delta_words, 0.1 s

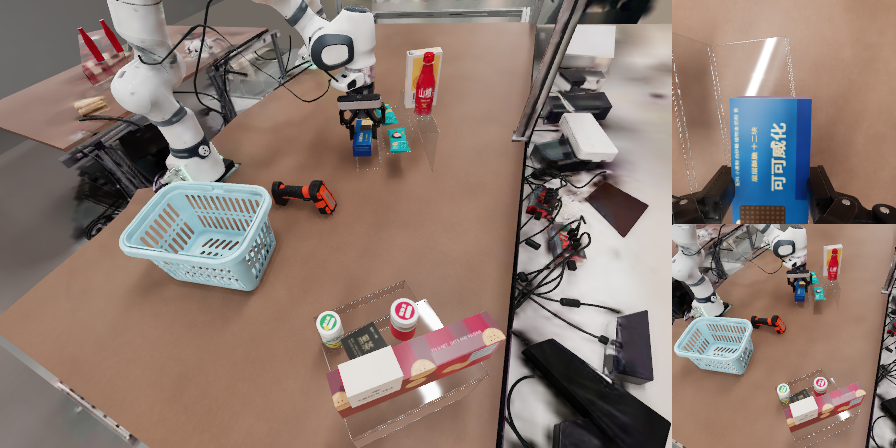R 23 567 882, -1 100 -1, -99 -1 12, 55. Camera 643, -9 75 66, 99 13 0

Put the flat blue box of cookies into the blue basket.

R left 4 up 13 away 3 tipaway 0 close 40
